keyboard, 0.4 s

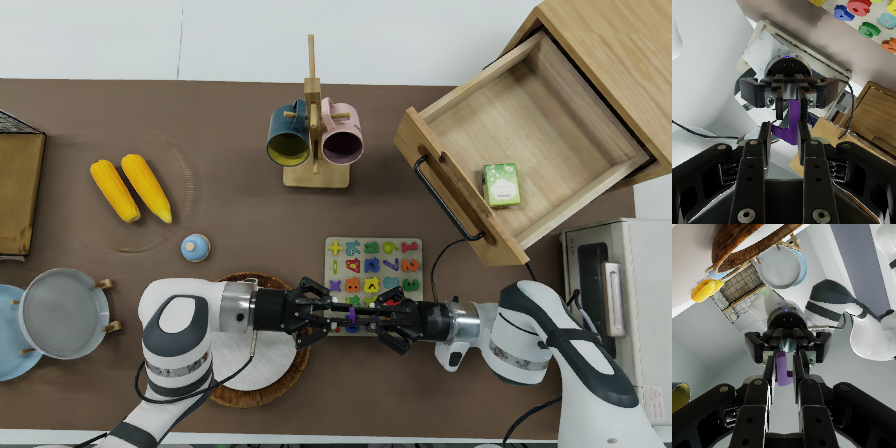R 47 708 -72, -99 -13 8, 0 -50 -87, 19. L 16 686 -68, 99 13 -8, 1 50 87, 25. Camera 859, 0 99 15, 100 0 0

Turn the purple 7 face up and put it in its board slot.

R> x1 L> s1 x25
